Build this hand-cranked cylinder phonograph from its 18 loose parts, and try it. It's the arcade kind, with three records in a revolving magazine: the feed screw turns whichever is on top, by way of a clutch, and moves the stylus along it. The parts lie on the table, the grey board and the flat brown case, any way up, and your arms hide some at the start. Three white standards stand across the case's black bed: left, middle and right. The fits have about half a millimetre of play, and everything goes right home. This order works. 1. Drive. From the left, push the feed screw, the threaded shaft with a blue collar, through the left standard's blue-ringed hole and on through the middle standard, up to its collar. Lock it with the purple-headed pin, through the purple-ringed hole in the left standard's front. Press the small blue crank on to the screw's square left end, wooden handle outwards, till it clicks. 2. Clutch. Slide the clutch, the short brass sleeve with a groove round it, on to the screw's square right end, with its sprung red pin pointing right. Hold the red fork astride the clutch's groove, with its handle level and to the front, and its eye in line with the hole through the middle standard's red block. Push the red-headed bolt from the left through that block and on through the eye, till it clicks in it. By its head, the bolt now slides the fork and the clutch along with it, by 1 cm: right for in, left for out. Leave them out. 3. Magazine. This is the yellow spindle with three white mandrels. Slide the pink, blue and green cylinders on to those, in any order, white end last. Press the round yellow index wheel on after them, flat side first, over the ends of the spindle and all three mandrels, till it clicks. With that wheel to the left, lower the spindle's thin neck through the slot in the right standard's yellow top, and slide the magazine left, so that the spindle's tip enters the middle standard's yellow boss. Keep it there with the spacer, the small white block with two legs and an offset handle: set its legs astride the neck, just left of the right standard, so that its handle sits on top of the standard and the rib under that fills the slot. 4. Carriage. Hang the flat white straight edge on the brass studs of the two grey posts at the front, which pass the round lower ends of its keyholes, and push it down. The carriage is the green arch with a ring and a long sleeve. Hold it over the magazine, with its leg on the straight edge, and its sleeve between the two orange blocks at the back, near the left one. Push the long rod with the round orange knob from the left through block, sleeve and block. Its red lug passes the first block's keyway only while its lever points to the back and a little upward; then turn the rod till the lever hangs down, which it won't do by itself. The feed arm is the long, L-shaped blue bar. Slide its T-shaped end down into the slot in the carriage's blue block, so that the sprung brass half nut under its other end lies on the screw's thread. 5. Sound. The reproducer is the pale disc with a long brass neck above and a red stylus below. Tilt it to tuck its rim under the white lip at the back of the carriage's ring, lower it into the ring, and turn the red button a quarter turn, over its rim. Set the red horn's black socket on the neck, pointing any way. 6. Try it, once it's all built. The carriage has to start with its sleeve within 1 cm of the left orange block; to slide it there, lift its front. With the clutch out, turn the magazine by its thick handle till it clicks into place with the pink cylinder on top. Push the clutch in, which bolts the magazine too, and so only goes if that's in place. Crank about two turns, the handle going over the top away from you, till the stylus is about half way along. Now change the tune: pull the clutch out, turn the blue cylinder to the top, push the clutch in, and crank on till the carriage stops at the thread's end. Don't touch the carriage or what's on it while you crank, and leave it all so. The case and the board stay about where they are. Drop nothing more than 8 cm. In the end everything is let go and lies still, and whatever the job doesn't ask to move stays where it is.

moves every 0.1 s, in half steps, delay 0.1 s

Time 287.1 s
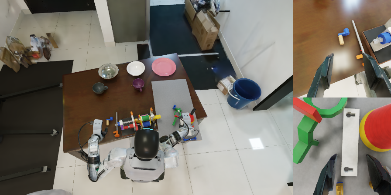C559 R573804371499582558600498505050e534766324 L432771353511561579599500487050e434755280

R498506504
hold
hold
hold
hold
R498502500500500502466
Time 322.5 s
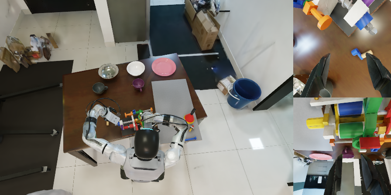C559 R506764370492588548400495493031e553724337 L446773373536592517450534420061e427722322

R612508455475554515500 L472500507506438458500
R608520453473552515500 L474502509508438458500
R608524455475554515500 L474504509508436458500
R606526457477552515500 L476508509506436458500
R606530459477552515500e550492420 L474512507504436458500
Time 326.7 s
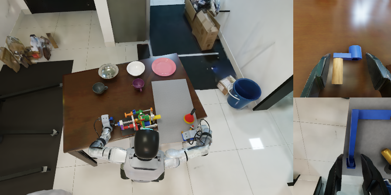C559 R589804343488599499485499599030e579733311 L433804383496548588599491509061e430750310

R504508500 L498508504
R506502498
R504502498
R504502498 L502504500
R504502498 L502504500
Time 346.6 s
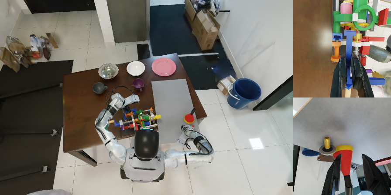C559 R573791358508587548414481548035e582725300 L476762379537593498524488404008e443718339

R574522493488522466500 L485538519513504515493
R552512492493514478500 L491524512508500506493
R532506493495508486500 L492510510506500504493
R522502491498504492500 L492498510506500504493
R518502491498502494500 L492496510506498504493
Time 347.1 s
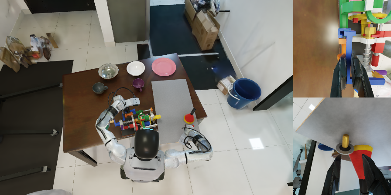C559 R582794358525587542418496558035e582728303 L474768380530595502522495402008e444720339

R516502493498502494500 L492496510506498504493
R516502493498502494500 L492496508504498504493
R512502495498502494500 L492496508
R508502496 L494496506
R506502498 L498496504
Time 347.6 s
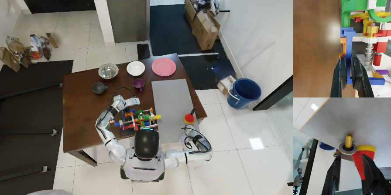C559 R584794358528587541419499558035e582728303 L473768381529596504522497402008e444720339

L502496502
hold
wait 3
L500504500
L500510500502498500493
L498514498
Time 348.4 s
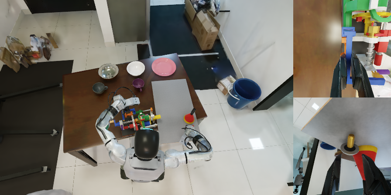C559 R584794357529587540419499559035e582728303 L473768382528596505522498403008e444720339

L498516496
L500514496
L498516498502498498493
L498516498
L502514496
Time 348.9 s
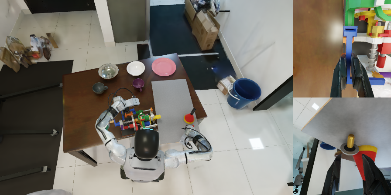C559 R584794357529587540419499559035e582728303 L473771382528596507523500403008e443721339

L502512496
L500514496
L500514496
L500514496
L500514496
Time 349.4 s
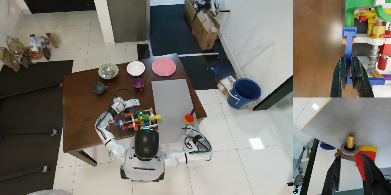C559 R584794357529587540419499559035e582728303 L473772382529596507523501403008e443722338

L500510496
L500506498
L500506498
L500506498
L500506496
L500504498
hold
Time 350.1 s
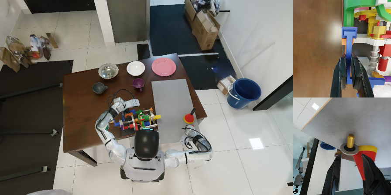C559 R584794357529587540419499559035e582728303 L473773382529596507523500403008e443723338

hold
hold
L500506498
L500510498
L498512500
L500514500500500498493
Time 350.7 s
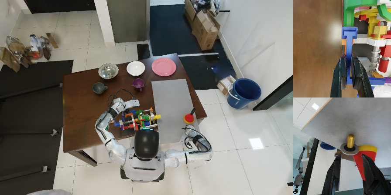C559 R584794357529587540419499559035e582728303 L473775382529595507524500403008e442724338

L500514498
L498512496498500500493
L498506496
L498504496
L498504496
L498504496
L498504496
L498504498
L498504498
L498504498
L500504498
L500504498
L500504498
L500502498
L500500500
L500500500500500500517
L500500500500500500517
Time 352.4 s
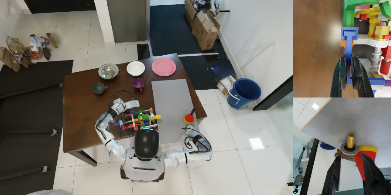C559 R584794357529587540419499559035e582728303 L473776381529595507523500403009e442725338

L502498500502500500512
L504494504
L504494504
L502494504
L502494504
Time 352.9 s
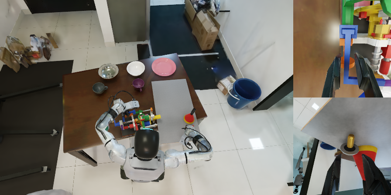C559 R584794357529587540419499559035e582728303 L472777381529596506524499403023e442725338

L502494504
L500496502
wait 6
L498482500
L494466498
L479458487502490496527
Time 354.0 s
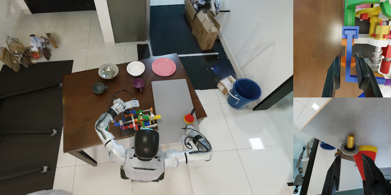C559 R584794357529587540419499559035e582728303 L472774382529595508524501403023e441724337

L467462475506480492527
L456480460511464483514
L454498450517456479500
L452504446519450477500
L458498450525450475500
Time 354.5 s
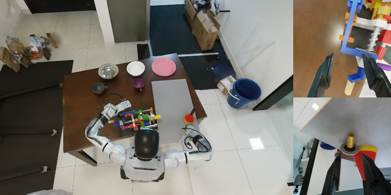C559 R584794357529587540419499559035e582728303 L460770375532592524548506412049e430720325

L458494454527448473500
L458490458529448473500
L464484466533448470500
L465484470535448468500
L461488470535446466500
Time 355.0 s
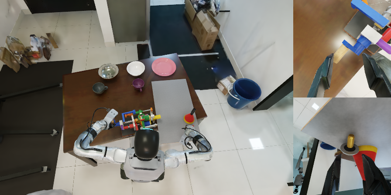C559 R584794357529587540419499559035e582728303 L446772362527581552580511441049e425708304

L444500462531442469500
L436510455521444475500
L436514453515448481500
L444514458509460488500
L454514462506468490500
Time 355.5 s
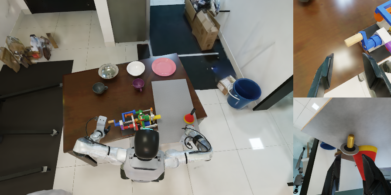C559 R584794357529587540419499559035e582728303 L436770357517562576597503476049e429700303

L467514469500478494500
L477514477496486498500
L485516481492492500500
L487516481492494500500
L487518481492494500500
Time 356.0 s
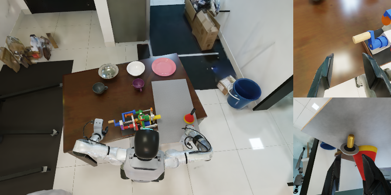C559 R584794357529587540419499559035e582728303 L433769355512558580599501485049e428701302

L487516481492494500500
L491512486494496500500
L494506492
L496504494
L498502496
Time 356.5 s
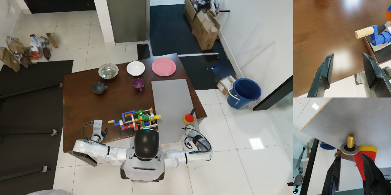C559 R584794357529587540419499559035e582728303 L432771353510561579599500487049e428702303

hold
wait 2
R502514504500502500500
R506526508500504500500
R510534510
R514528509500504498500
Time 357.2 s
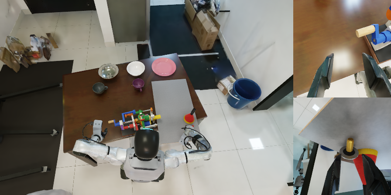C559 R584797358529587539420499560035e581730304 L431771352510561578599500488049e428702303

R512524509
R510518508500504500500
R508516506
R508514504
R506516504
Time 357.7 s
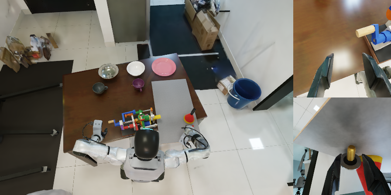C559 R585802360529587539421499561035e581733307 L431771352510561578599500488049e428702303

R508514506
R506510506
R506504502
hold
hold
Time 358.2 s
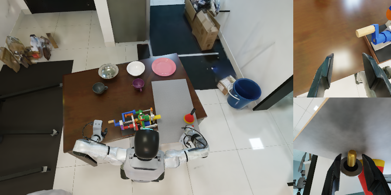C559 R586805360529588539421499562035e580735308 L431771352510561579599500488049e428702303

hold
R502500500500500498471
R502500500500500498471
R502500500500500498483
R500500500500500500493
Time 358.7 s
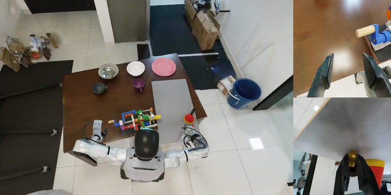C559 R586805360530587539421499562013e580735308 L431771352510561579599500488049e428702303

R500500502500500500493
R500500500500500500493
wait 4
R498480500
R498462500
R474448505493506514490
R446444510487514529490
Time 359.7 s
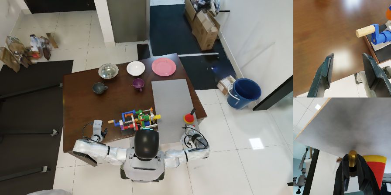C559 R587801360531587538422501562013e580733308 L431771352510561579599500488049e428702303

R418448510476522543490
R404452506470528551490
R392452509467530558490
R392448509467532558490
R390446511467532560490
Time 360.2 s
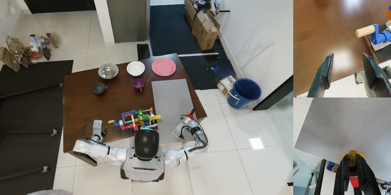C559 R570791362507599516435493576014e578730314 L431771352510561579599500488049e428702303

R392444513467534560490
R393442515467534560490
R391438517467534560490
R391436517469534559490
R391434519469536561490
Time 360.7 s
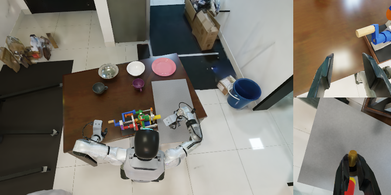C559 R547781364468594492459494591014e572732324 L431771352510561579599500488049e428702303

R391432517469534561490
R391430519469534561490
R391428519469532559490
R391428521469532559490e475496523
R391426521469532561490e477498519
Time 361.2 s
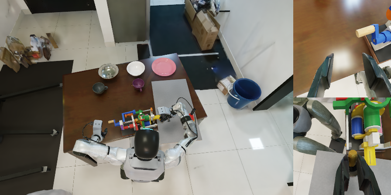C559 R524771366430570483484508598014e566735330 L431771352510561579599500488049e428702303

R391428519467532562490
R393430517467532560490
R395428517467530560490
R405434514472526555490
R417442514476524549490
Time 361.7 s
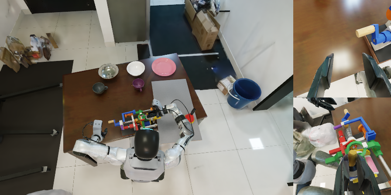C559 R502760371406533492503530595014e561738333 L431771352510561579599500488049e428702303

R447472512487514533490
R468496509495506520490
R486498509503502512490
R494490506504500508490
R494484500504498506490
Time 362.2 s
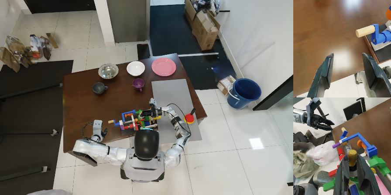C559 R494760373401517499506540591014e558743333 L431771352510561579599500488049e428702303

R492484498504496506490
R492484496504496506490
R492484498504498504490
R496486498
R496486500
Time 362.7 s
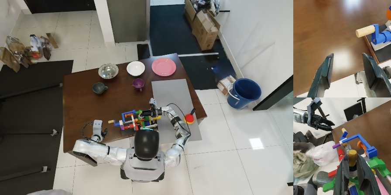C559 R493760373401516499505539592014e558743333 L431771352510561579599500488049e428702303

R498488500
R498492502
R498494500
hold
hold
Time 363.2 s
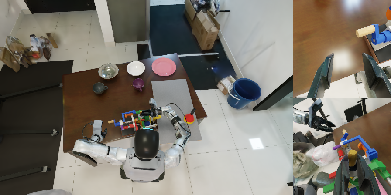C559 R493758373401515499505538592013e558743333 L431771352510561579599500488049e428702303

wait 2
R500510500
R500516500500498498490
R502522500
R504524498
R502524498500498494490
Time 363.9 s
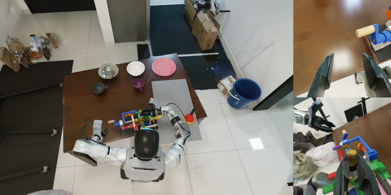C559 R492759373401515498504538592013e557743334 L431771352510561579599500488049e428702303

R502528496
R502530498
R502524498
R502520496
R502516496
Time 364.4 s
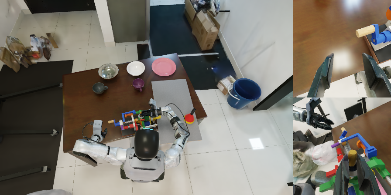C559 R493761373401516498504538592014e556744334 L431771352510561579599500488049e428702303

R502514496
R502514496
R502514496
R500510496
R500506498
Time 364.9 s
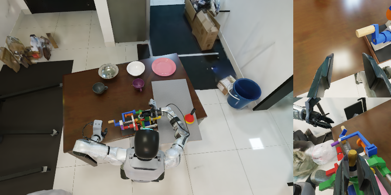C559 R493763373401517498504538592014e556745334 L431771352510561579599500488049e428702303

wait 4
R500500498
R500500500
R498500502
R498500506
R498498506
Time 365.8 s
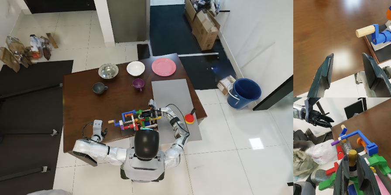C559 R493764373401517497504539592014e556745333 L431771352510561579599500488049e428702303

R500498506510500502490
R500498502516500503490
R500500500520500505490
R500502500520500505490
R500498502520500505490
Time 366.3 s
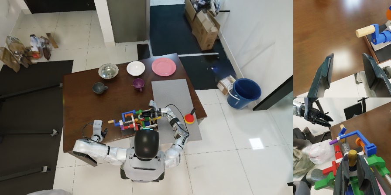C559 R493765373401515498503532595014e556746333 L431771352510561579599500488049e428702303

R500498502518502503490
R500498502516502503490
R500498502516502503490
R500500502516502503490
R500502500518502505490
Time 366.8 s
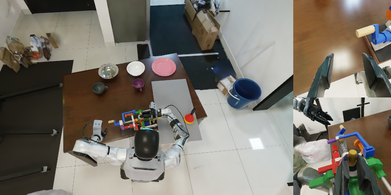C559 R493765373401513500502520598014e556748332 L431771352510561579599500488049e428702303

R500502498518502505490
R500502498518500505490
R500504496518500503490
R502504498520500503490
R502506498512500501490
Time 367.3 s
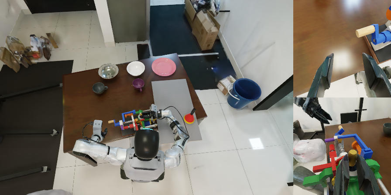C559 R493765372400509502502506600014e556750331 L431771352510561579599500488049e428702303

R502508498
R502508500
R502508500
R502508500
R502506500
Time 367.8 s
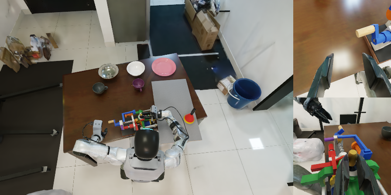C559 R493766372400507502502501600014e556751330 L431771352510561579599500488049e428702303

R502508500
R502506500
R502506500
R502506500
R502506500
R500506500
R500506500
R500506500
R500504500
R500500500
R500500498500500500514
R500500498500500500511
R498496500502500502508
R496488500504498504500
R496488500504498504500
